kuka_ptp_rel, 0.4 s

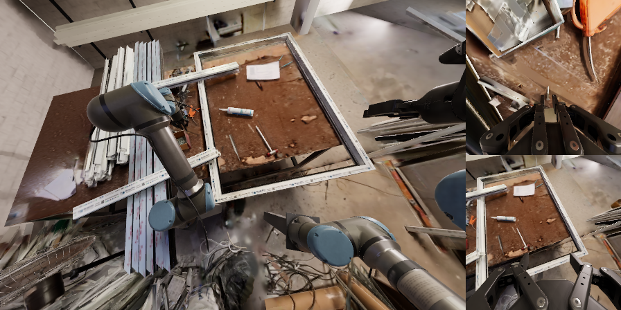R joints -72 -55 -110 -78 82 14, 379 -368 568, 48 0 -87, 2 -100 1, 87. L joints -59 -138 -87 -60 95 12, 585 532 28, -25 -9 -96, 31 -95 0, 21. Camera 84 -5 904, 35 12 -93, 14 -99 -8

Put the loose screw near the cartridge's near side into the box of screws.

L: PTP_REL {A1 0.02, A2 -0.25, A3 -0.23, A4 0.48, A5 0.01, A6 0.02}
